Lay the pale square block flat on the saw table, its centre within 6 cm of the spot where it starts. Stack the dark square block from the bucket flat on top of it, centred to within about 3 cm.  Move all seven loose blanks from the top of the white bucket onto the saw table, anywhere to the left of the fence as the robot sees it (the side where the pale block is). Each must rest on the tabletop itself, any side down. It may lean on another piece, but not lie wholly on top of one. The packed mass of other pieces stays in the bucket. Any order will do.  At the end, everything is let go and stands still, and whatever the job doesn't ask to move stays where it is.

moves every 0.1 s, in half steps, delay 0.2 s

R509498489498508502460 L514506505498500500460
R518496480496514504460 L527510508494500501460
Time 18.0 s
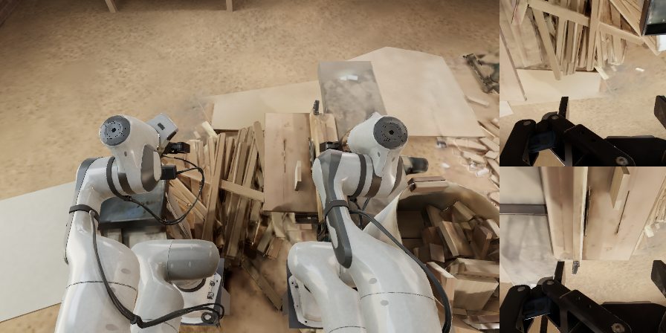C559 R568682377500588548400500500088e552640226 L430686377503589545400503500088e440637230

R544488454493532507460 L564526519486502501461
R559482437489546511468 L587534529480502502471
R573478417485558513477 L614542536476502502481
R577478415485562515486 L620542540474502502491
R583480410483562516495 L624544537474502500500
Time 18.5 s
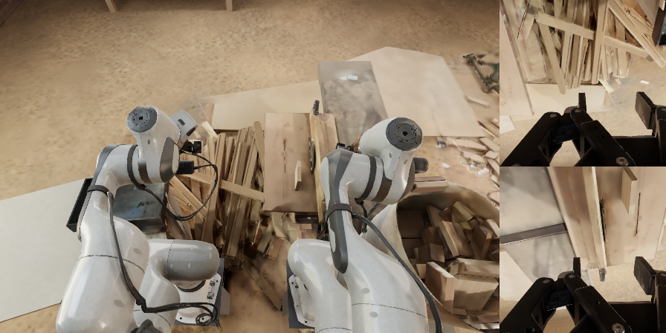C559 R580679364507591540406492534049e542642226 L447693381502595532400502501046e439628241

R586480406483562516500 L622546538474502500500
R592482402485560515500 L620544538474502502500
R594484401485556513500 L622544538472502502500
R596490399487550513500 L624544539472502502500
R596492401487546513500 L622544540472502502500
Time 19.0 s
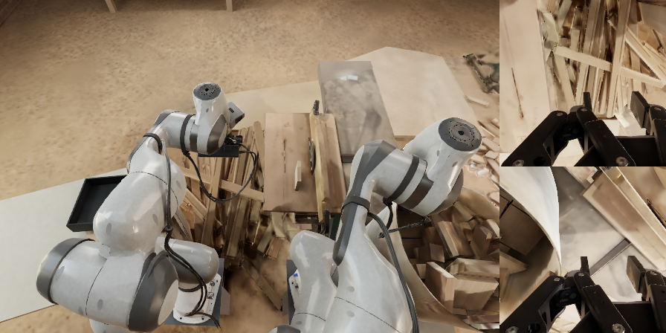C559 R601675342511597524437489577044e527642231 L475705389502599512400501503046e442614269

R596494401489540511500 L624544537472502502500
R596496401489538511500 L624542537472502502500
R596498399491536509500 L622544538472502502500
R596500399491534509500 L620544538472502504500
R594500401493532509500 L620544540474502504500
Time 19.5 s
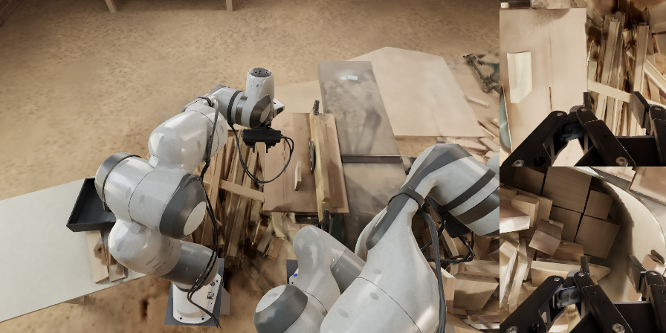C559 R626674315507599510474492596044e524632243 L507717399500599486400501505046e452614307

R596498399493532511500 L622542540474502504500
R588510408493530509500 L613556528476502502500
R577520421493526507500 L606570517478502502500
R544530456494514505500 L576580495486502501500
R522530478498506502500 L555580483492500503500
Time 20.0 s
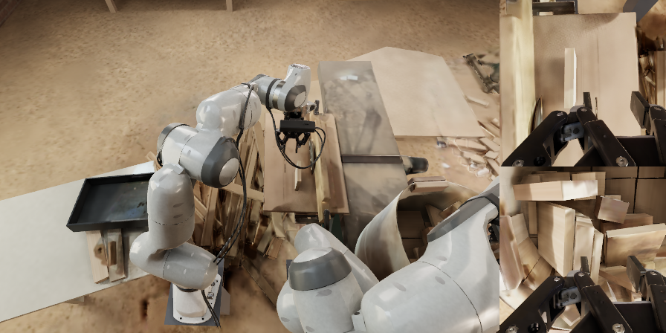C559 R649676290501600502504498600044e533622254 L538732406498593464400500507046e466632339

R504516498 L524556480
R502506498 L513538487
L501516494
L500504498
hold
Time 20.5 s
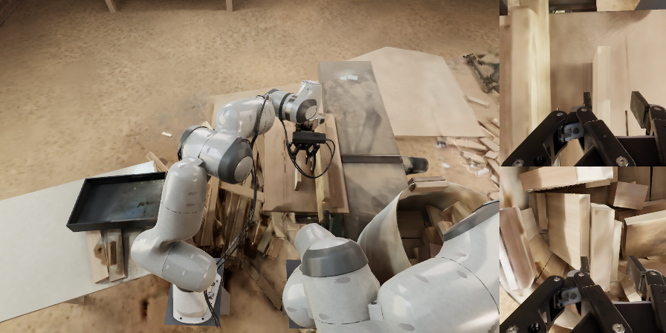C559 R654681285500600501509499600044e537619257 L548747403497591459400500507046e474643347

hold
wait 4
R502518500 L501518494
R504536500 L501534486500502500500
R506556501 L500552480
R506562501 L500556478500504500500
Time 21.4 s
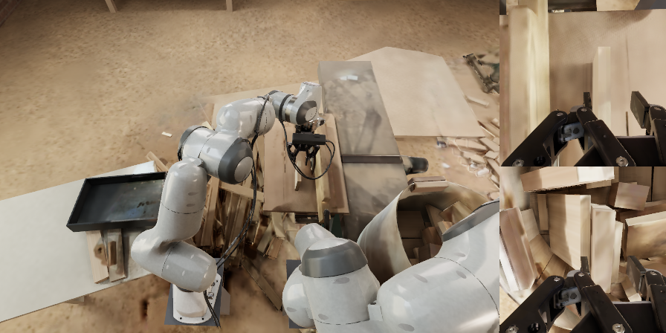C559 R653682285499600500509500600044e537619257 L548749402497591459400499507046e474643347

R504552502 L500548482
R504540500 L501536486
R504518498500500500460 L500516496500500498460
R504506498500500500460 L500504500500500498460
R504500500500500500460 L502498500500500498460
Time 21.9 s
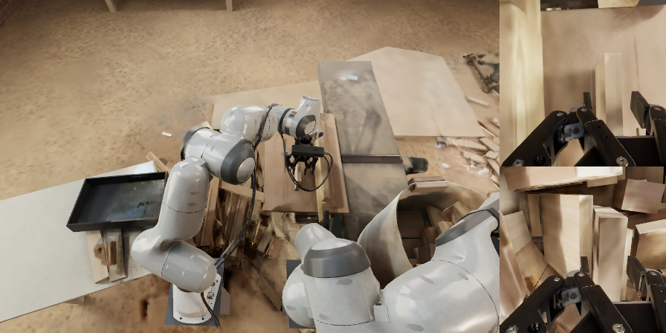C559 R654695285500600500509500600042e537619256 L548761397496591459400499509044e475645348

R504500500500500500468 L502498498500500500467
R502500500500500500476 L502500498500500500477
R502500502500500500476 L502500500500500500483
R502500502500500500476 L500500500500500500483
L500500500500500500483
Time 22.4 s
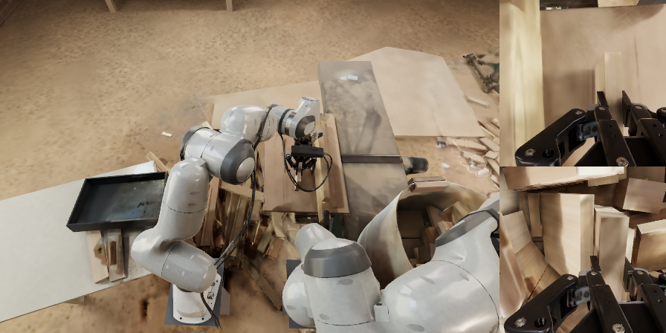C559 R654695285500600500509500600024e537619257 L548761397496591459400499509017e475645347

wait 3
R500486500 L500490500500500498490
R500470500 L500478500500500496490
R498442500500496500490 L492480499496500482490
R496426500500490500490 L484492499496500472490
R489406511500478502490 L474506500494500458490
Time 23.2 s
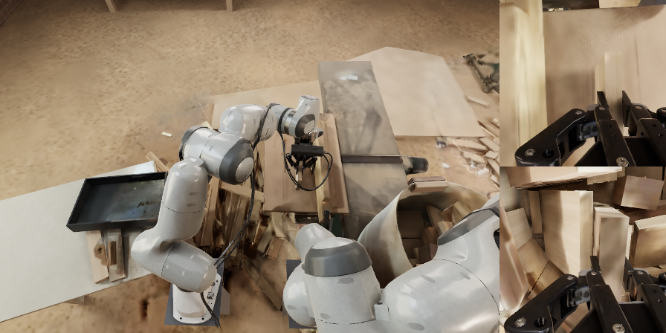C559 R655691285500600500509500600024e538619257 L548758397498591459400502509017e473643347

R484394523500470502490 L476506498496500452490
R467410559498468500490 L478504496495500448490
R453438582498470500490 L476508496495500448490
R439478606500474500490 L480514498495500446490
R437492612500478500490 L482518500495500446490
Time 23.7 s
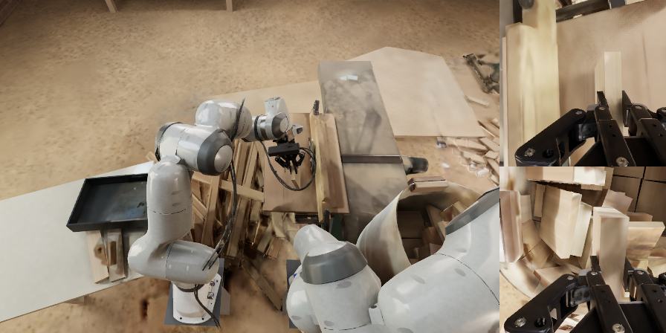C559 R650669294500600500485500599024e539619256 L542759398533583455409541509017e458638348

R434502616500480500490 L484520499495500448490
R434500618500480500490 L484520501495500448490
R438498616500478500490 L484520501494500450490
R438498616500478500490 L484522501494500452490
R438500618500480500490 L490516503497500466490
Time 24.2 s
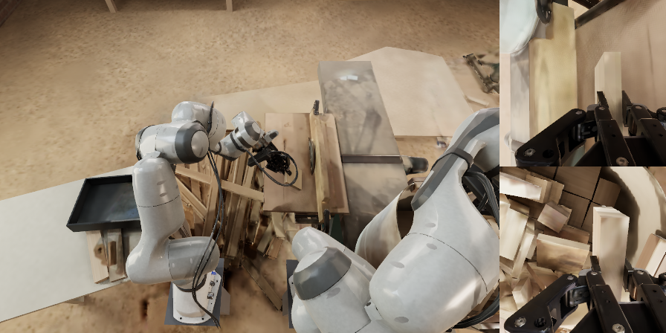C559 R634667325500600500464500593024e539619255 L537764397567558452437578506017e442645356

R438500618500480500490 L496506502498500478490
R440498618500478500490 L502496502499500490490
R440496620500478500490 L502496502
R440498618500480500490 L500498500
R438500618500480500490
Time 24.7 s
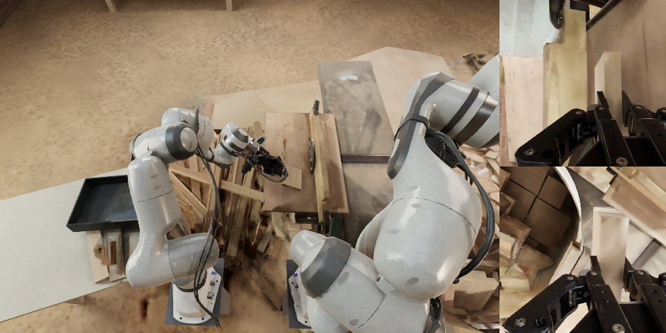C559 R617667356500600500445500583024e545616262 L534767398578540451456590504017e433655362

R440510618500478500490
R442518617498478500490
R444530613498476500490
R444534613500476500490
R445544609502476500490
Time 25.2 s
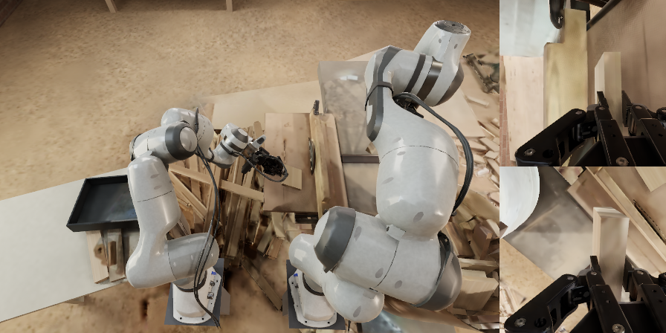C559 R600672391500600499427501568024e553612280 L534767398578540451456590504017e433656362

R445552607500476500490
R447564603500476500490
R449568603500474500490
R450570599500474500490
R452570599500474500490
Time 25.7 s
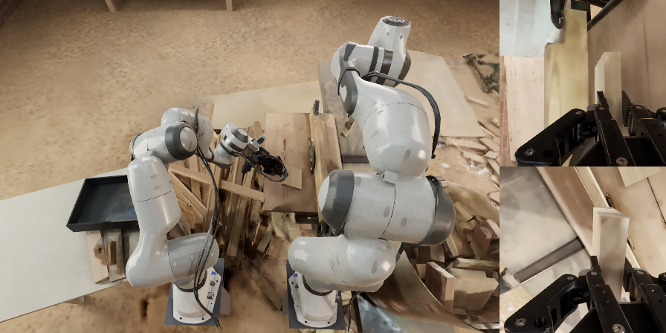C559 R586686416500600500414500551024e557612300 L534767398578540451457590504017e433656362

R452570599500474500490
R452572599500476500490
R452570599500476498490
R453570601500474498490
R454574598500474500490
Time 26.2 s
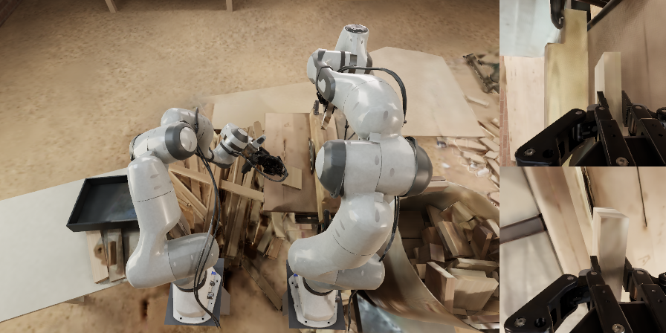C559 R573706442500600500404500529024e560619324 L534767398578540451457590504017e433656362

R456578594500476500490
R463592584500480498490
R466600573500482498490
R477614556500486500490
R484618544500490500490
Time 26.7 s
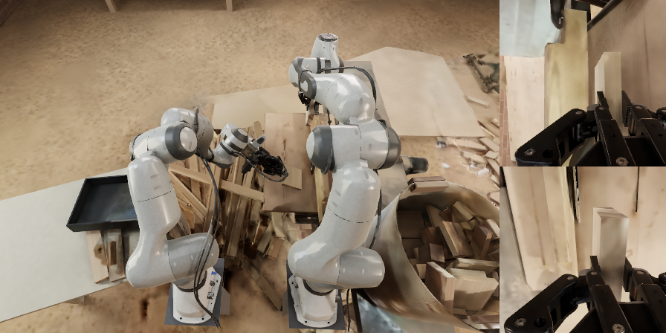C559 R560730465500600500400500507024e559636347 L534767398578540451457590504017e433656362

R492612525
R495602514
R502566504
R502538502
R500508500
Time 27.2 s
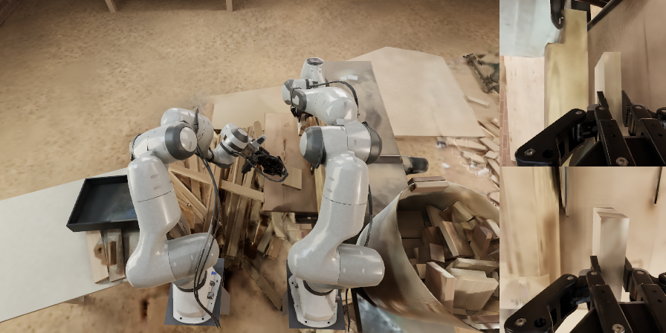C559 R557760472500600499400500501024e559652359 L534767398578540451457590504017e433656362

hold
R502496502
R502496500
R502496500
hold
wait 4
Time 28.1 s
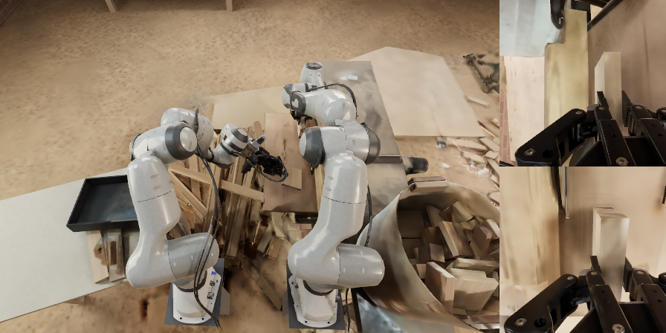C559 R557763473500600499400500501024e559654360 L534767398578540451457590504017e433656362

hold
R500506500 L500506500
R500512500 L500512500
R500516502 L502516502
R500516504 L502516502
R500512504 L502512504
R500510504 L500512502
R500508504 L502508502
R498510504 L502506502
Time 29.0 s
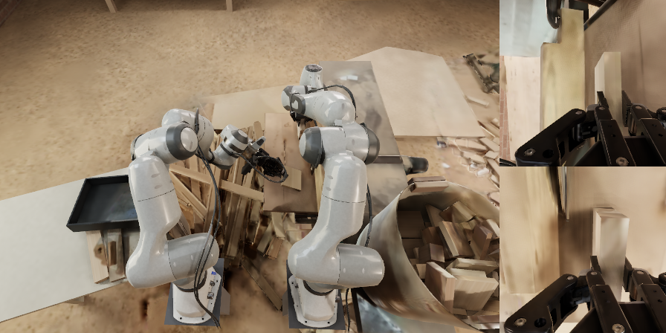C559 R557766472500600499400500501024e559655361 L534769397578539452457590503017e433657363

R498510504 L502504502500502502521
R498508504 L500504502500502502521
R500508502502500500516 L486504503500500502521
R500508502502500500516 L472502504500500500513
R500508502500500500516 L462500503
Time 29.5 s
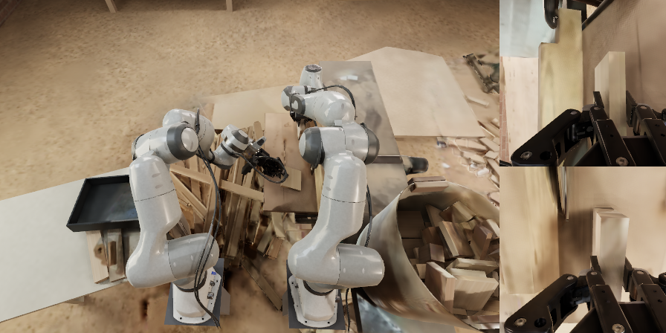C559 R557766472500600499400500501024e559655361 L534770398578540451456590504030e433658363

R500504502500500500510 L462498501
L480500500
L494500499
hold
hold
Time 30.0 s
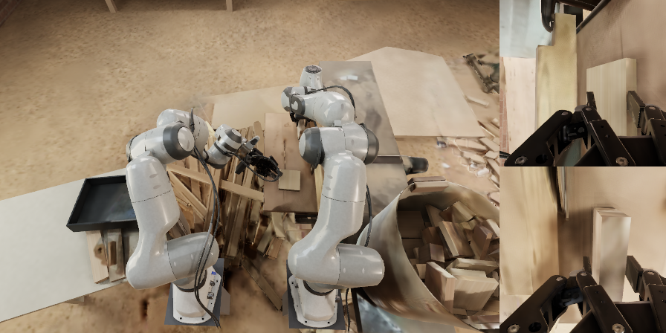C559 R557767473500600500400500501040e559655361 L527770399578540451457590504038e430657362

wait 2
R500484500 L490490505
R500470500 L483480510
R500430498 L464456519
R498404496 L452440526500500502500
R505378486498504500500 L437422536505498506500
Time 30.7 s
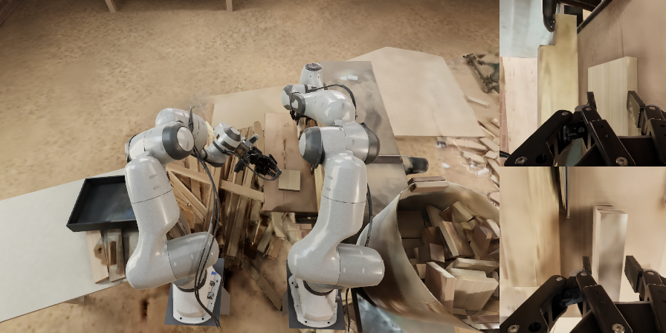C559 R557762473501600500400501501040e559653360 L525767400578540451456590504038e429654361

R510372473496508500500 L433414538507496509500
R526382448494516497500 L418416521509492515540
R534392429492522495500 L406422508512492517540
R542410410491528493500 L393432489512492519540
R548420401491532493500 L392436485512492517530
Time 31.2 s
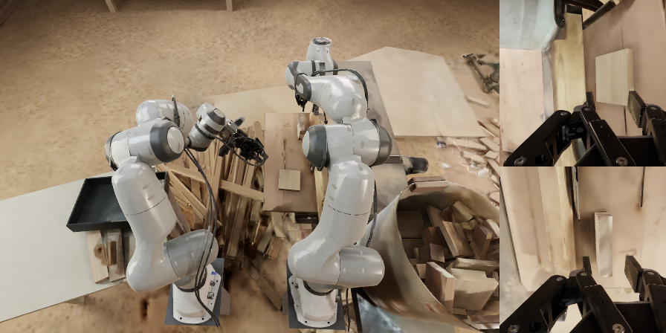C559 R562728464503600496401504512040e558637348 L504746409575552459446584509050e427637347

R551428395489532491500 L388444480512492517521
R551428397489532491500 L390444480514492517511
R549426397489534491500 L390442480514492517500
R549426397491534491500 L390442480512492517500
R551426397489534491500 L388444480511492515500
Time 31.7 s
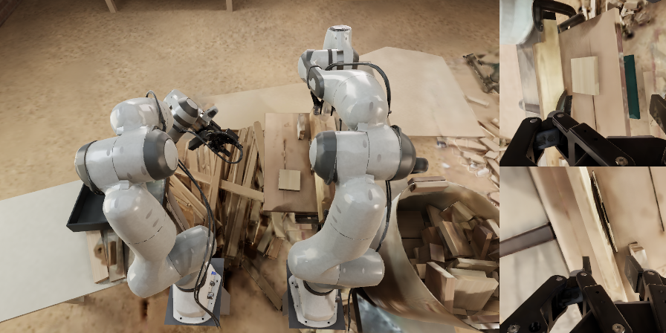C559 R576708437508599485410514542040e558622329 L475730406567568472432572513080e432620324

R549426397489534491500 L388444482511492515500
R551428397489534491500 L390444480514492517500
R551430397491532491500 L392442481514492517500
R553438393489532491500 L404450482511494515500
R555446389489532491500 L412458484507496513500
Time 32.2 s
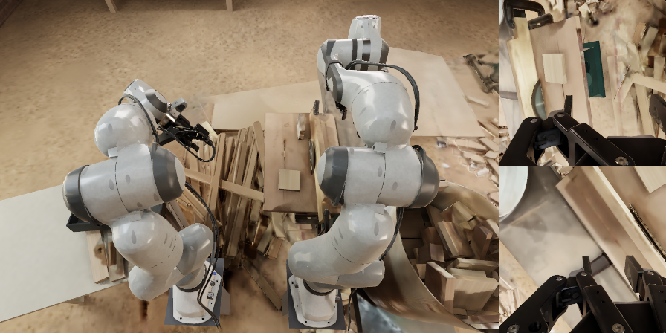C559 R590688410510596474429525566040e559614311 L445714402557581487420559515080e439613307

R556456387491530493500 L443472491505496508500
R558462385493528493500 L465480493502498504500
R560474380491526493500 L490494497
R560484380491524493500
R560496380493522493500
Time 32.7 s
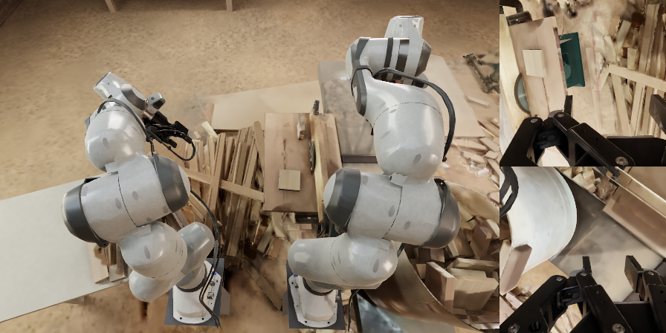C559 R605676379508593463453536580040e559611294 L431708399552585492416552515080e442611301

R562500378494520495500
R560506378494520495500
R562506380494522495500
R560506380493522493500
R562504380494520495500
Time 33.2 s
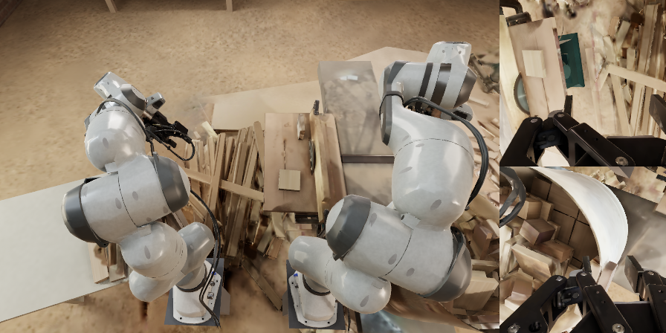C559 R620676351504590457470543585040e557611279 L431708399552585492416552515080e442611301

R562506380494520495500
R562506380494520495500
R562504380493520493500
R562504382493520493500
R560512382494518495500
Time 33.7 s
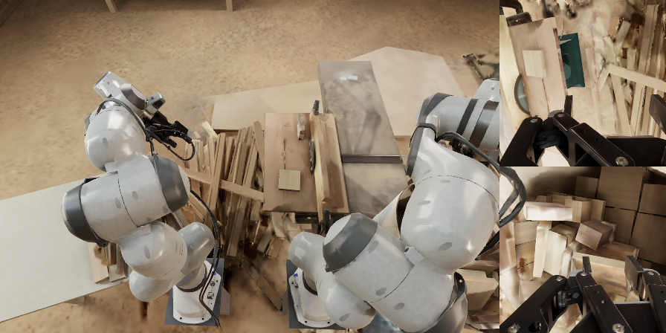C559 R638678315499587450493550587040e553613268 L431708399552585492416552515080e442611301

R560520382495518494500
R542544402496514496500
R527562419498508498500
R510558457
R504538476
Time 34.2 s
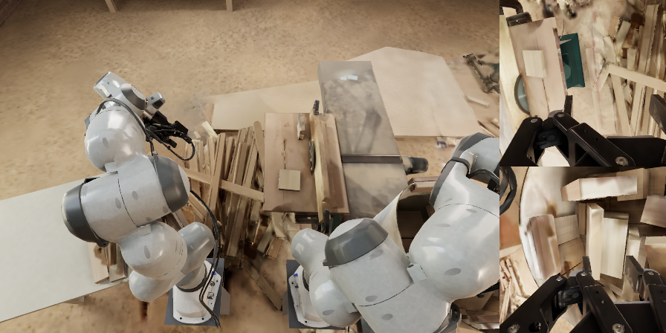C559 R649685289494585447507553585040e551614265 L431708399552585492416552515080e442611301

R499510494
hold
R504496500
R502496500
hold
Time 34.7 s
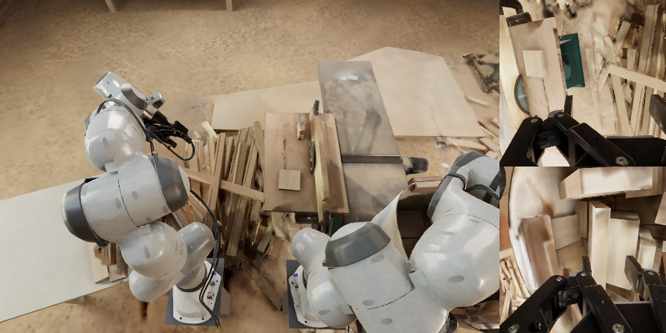C559 R650692285495585447507553585040e550615263 L431708399552585492416552515080e442611301

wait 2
R499514490
R500528480
R499546470
R499550468500500498500
R498542474
R498532482
R499514492502500498460
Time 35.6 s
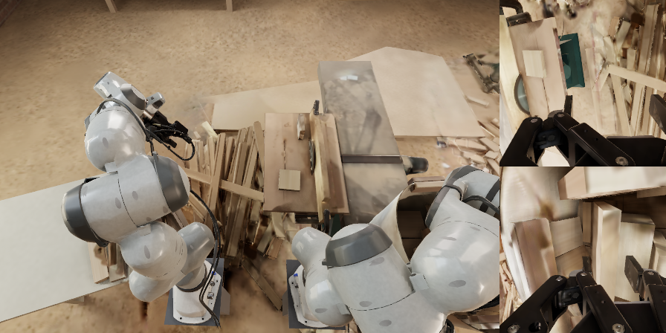C559 R650701278495584446508554584040e550615262 L431708399552585492416552515080e442611301

R500506498502500498460
R498500500500500500463
R498502500500500500472
R500502500500500500481
R500502500500500500482
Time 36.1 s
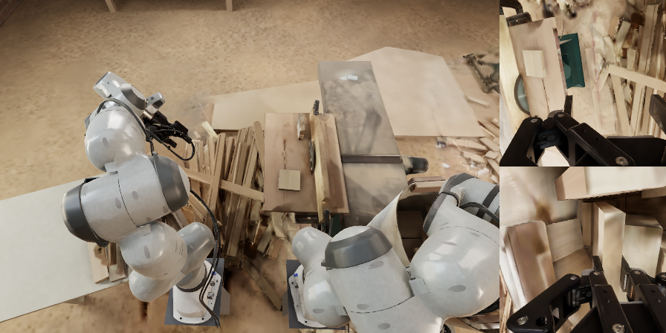C559 R650703277495584447508554584019e549616261 L431708399552585492416552515080e442611301

R500502500500500500482
R501488508500500500482
R501476516
R501448530500498500490
R501432536502496502490
R502402542504490504490
R502384546505486506490
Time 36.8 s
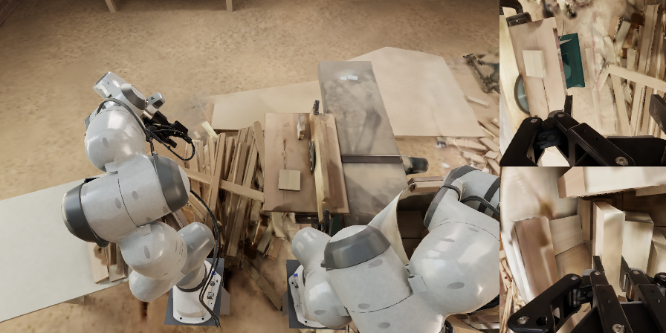C559 R650697281497584447507554584018e549615262 L431708399552585492416552515080e442611301

R499368552505484506490
R497372556505482508490
R480390570507478509490
R461406582509474509490
R432444596509470509490
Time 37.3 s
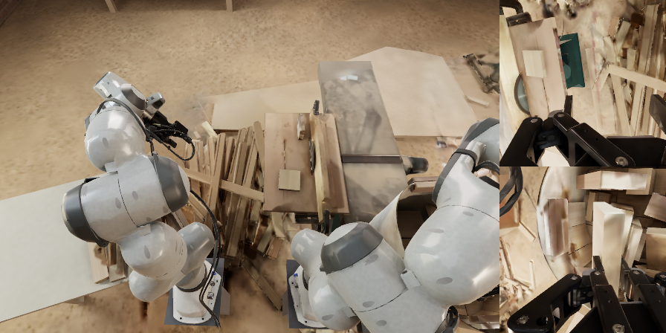C559 R650667294501587450492550586018e550615264 L431708399552585492416552515080e442611301

R416472600509468509490
R406494601509468509490
R406498601511468509490
R406500599511468511490
R408500600511466509490
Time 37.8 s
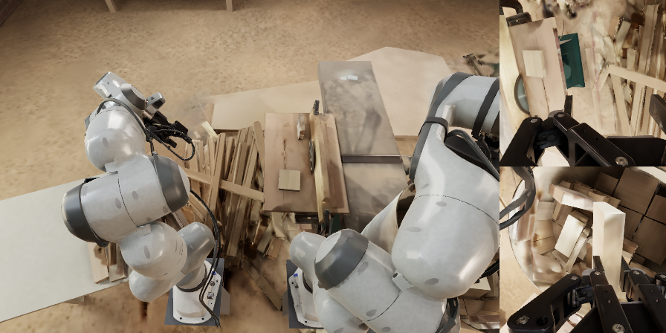C559 R629657323508591460461540583018e550615263 L431708399552585492416552515080e442611301

R408504600511468509490
R408508600511468509490
R408518598509470509490
R411524602509470507490
R410534600507474507490
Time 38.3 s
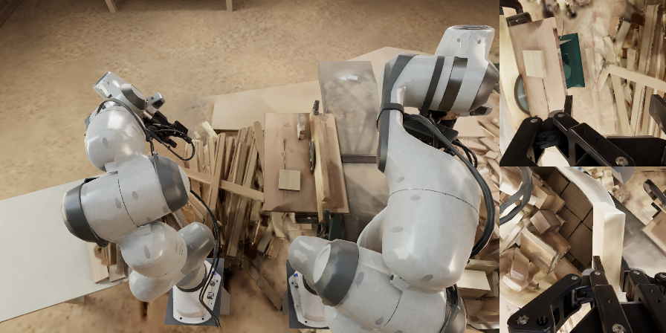C559 R605659349511595471434529570018e551615264 L431708399552585492416552515080e442611301

R412538598509474509490
R414548596507476509490
R416554594509478507490
R418560592506478505490
R418562592506478505490
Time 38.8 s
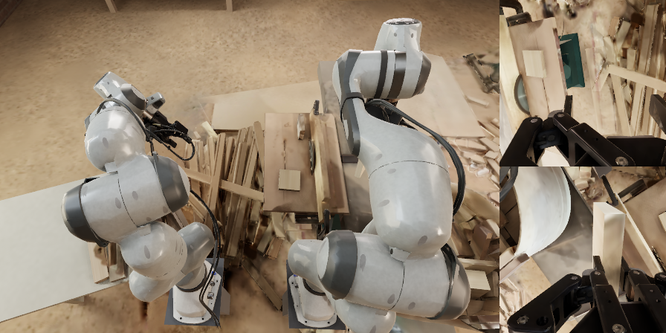C559 R583670375510597480418520553018e553613272 L431708399552585492416552515080e442611301

R417564590507480507490
R420564591507480507490
R419562589507478507490
R418562592507478507490
R418562594507480507490
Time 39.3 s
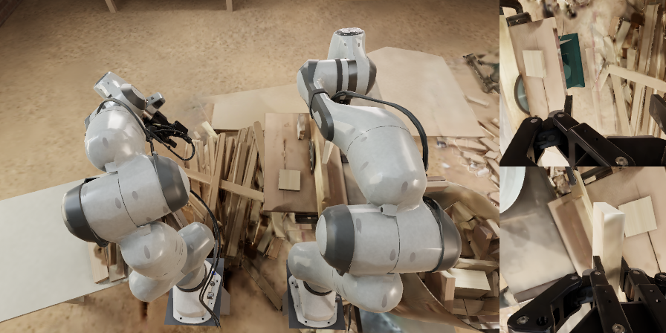C559 R563686396509599487409513538018e554611285 L431708399552585492416552515080e442611301

R420562591506480505490
R418560592506478505490
R418560592507478507490
R422566591505480508490
R423570589505482508490
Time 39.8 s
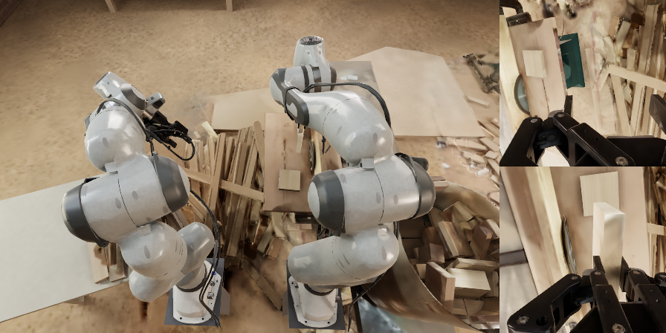C559 R542703419506600494402507520018e552613306 L431708399552585492416552515080e442611301

R431586580505484506490
R438596570505484506490
R456614552504488504490
R467622541504492502490
R482616522
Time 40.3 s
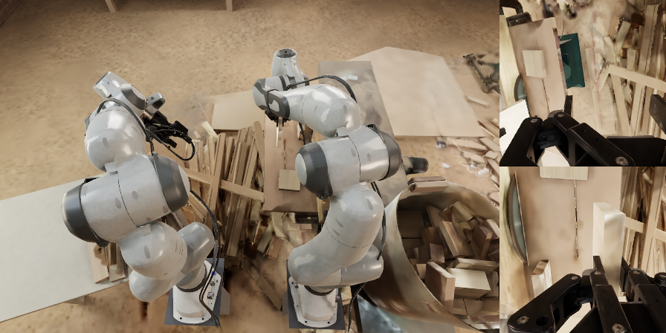C559 R524727439501600498400501504018e549621328 L431708399552585492416552515080e442611301

R491606513
R499570506
R500542504
R498510502
hold
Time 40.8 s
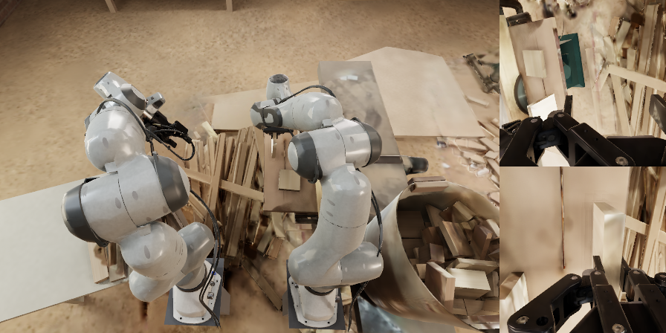C559 R521754443501600500400501502018e547630341 L431708399552585492416552515080e442611301

hold
hold
hold
hold
hold
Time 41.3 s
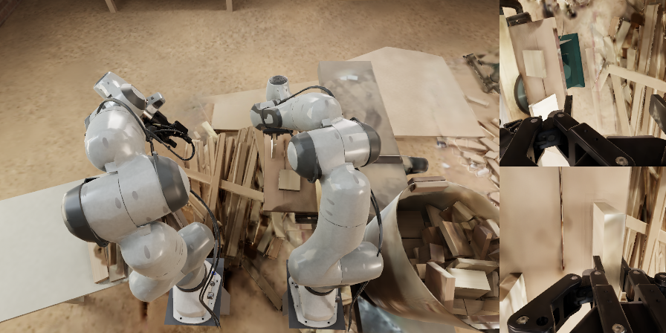C559 R521754443501600500400501502018e547631342 L431708399552585492416552515080e442611301

R500506500
R500512500500498502490
R500516500
R500516502
R498510500
R498508500
R498506500
R498504500
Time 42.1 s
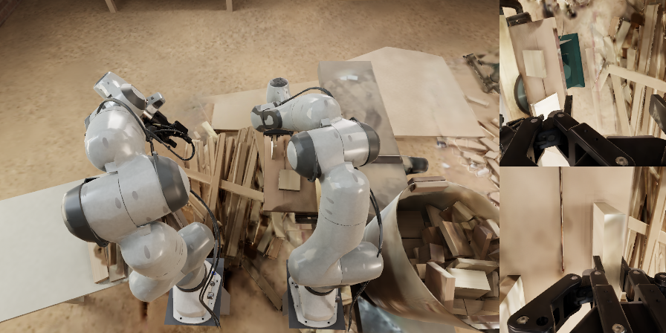C559 R521757443500600500400500501018e547632343 L431708399552585492416552515080e442611301

R498504500500500500528
R498504500500500500528
R498504500500500500528
R500502502500500500520
R502498500500500500512
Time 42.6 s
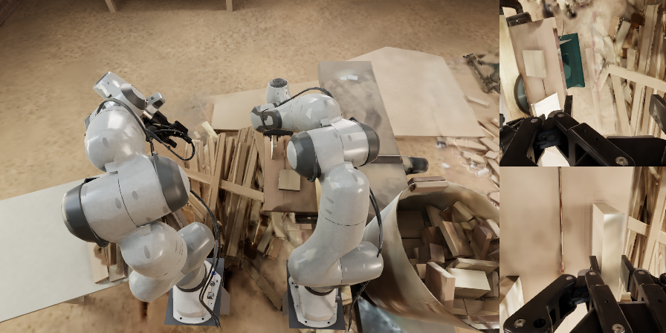C559 R521757443500600500400500501035e547632343 L431708399552585492416552515080e442611301

hold
hold
hold
R500484500
R500470500
R500430498
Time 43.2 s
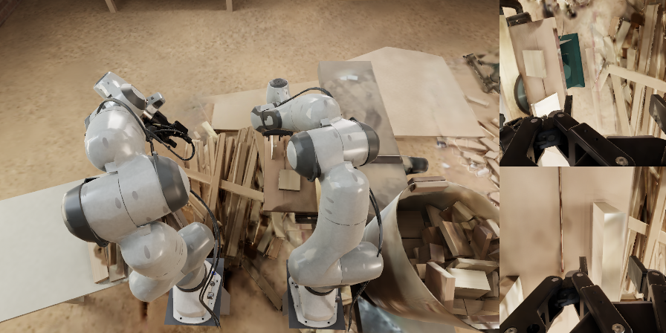C559 R521757443500600500400500501047e547631342 L431708399552585492416552515080e442611301

R498404498
R509378483496500500500
R517374470
R539390444494500501500
R552406423492500501500
